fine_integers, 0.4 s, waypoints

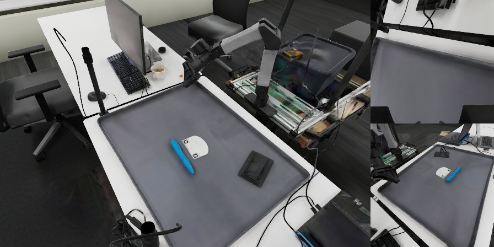R 336 -246 94, 72 -24 -65, -69 -31 -65, 25. Camera 861 540 799, -38 -57 -73, -84 54 2
33576,-24646,9429,-20410,16304,-11282,2522

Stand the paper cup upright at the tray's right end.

28636,-40820,9751,-25445,16885,-12324,2562
